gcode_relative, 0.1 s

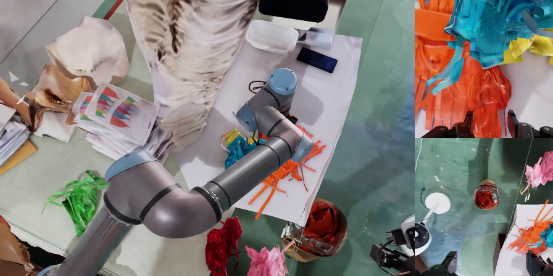R 373 -344 425, 50 -2 -87, 1 100 -1, 88. L 819 -24 89, 19 -4 -98, 30 95 2, 47. Camera 87 -8 1255, 45 14 -88, 30 -95 0

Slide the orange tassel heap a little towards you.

T2 G91 G1 X0.0 Y0.0 Z0.0 A0.0 B0.0 C0.0 S48.2
